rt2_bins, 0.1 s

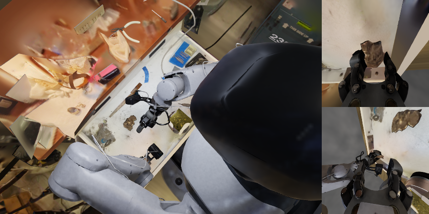R 284 118 158, -1 75 -67, -1 -67 -75, 67. L 164 257 16, -1 0 -100, -100 6 1, 48. Camera 177 117 1073, 12 -13 -98, -74 -68 0

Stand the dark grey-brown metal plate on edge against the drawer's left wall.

0 128 117 129 126 129 129 112 128 128 128 128 128 128 245
